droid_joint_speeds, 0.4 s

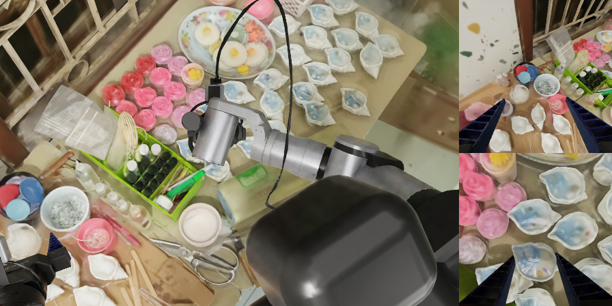R joints -51 -12 33 -58 -12 75 -18, 498 -144 39, 38 -20 -90, -53 -84 -4, 64. L joints -2 28 24 -126 47 74 101, 432 320 255, 77 -22 -60, -25 -97 3, 103. Camera 49 120 1302, 29 -19 -94, -56 -83 0

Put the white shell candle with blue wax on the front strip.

[0.05, -0.21, -0.09, -0.61, -0.10, 0.48, -0.03, 0.54, 0.00, 0.00, 0.00, 0.00, 0.00, 0.00, 0.00, 0.00]
